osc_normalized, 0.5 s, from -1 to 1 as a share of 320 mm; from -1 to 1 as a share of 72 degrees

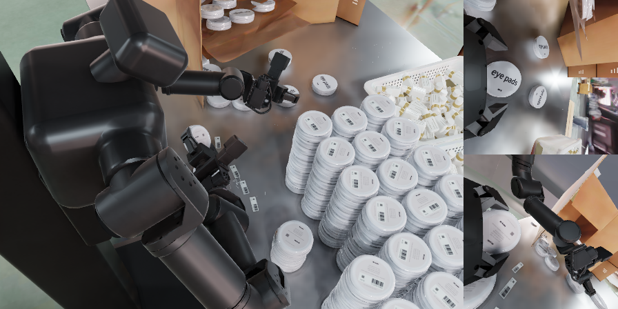R 185 164 124, 11 97 -21, 60 -24 -76, 89. L 557 327 47, 71 42 -57, 51 -86 0, 106. Camera 16 -551 1016, 22 56 -80, 93 -35 1

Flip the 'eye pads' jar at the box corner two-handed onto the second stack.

[0.026, -0.094, -0.190, -0.342, -0.490, 0.146, 0.00, 0.000, 0.000, 0.000, 0.000, 0.000, 0.000, -1.00]
